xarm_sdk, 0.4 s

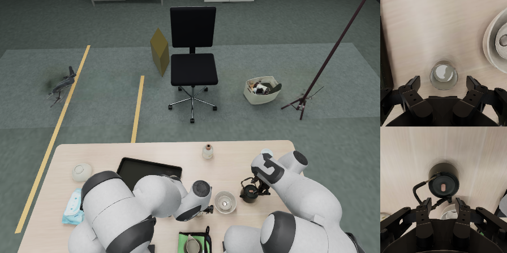R 283 -342 135, 0 31 -95, -100 -1 0, 45. L 202 -52 59, 1 0 -100, -27 -96 0, 85. Camera -82 10 1206, 57 -3 -82, -4 -100 1
right.set_servo_cartesian([282.7, -341.8, 134.9, 179.9, 17.8, -89.7])
right.set_gripper_position(448)
left.set_servo_cartesian([202.3, -52.4, 59.4, -179.9, -0.6, -15.8])
left.set_gripper_position(848)

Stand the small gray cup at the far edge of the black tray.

right.set_servo_cartesian([282.8, -341.8, 135.0, 179.9, 17.8, -89.6])
right.set_gripper_position(450)
left.set_servo_cartesian([202.3, -53.1, 34.1, -180.1, 0.1, -14.9])
left.set_gripper_position(849)
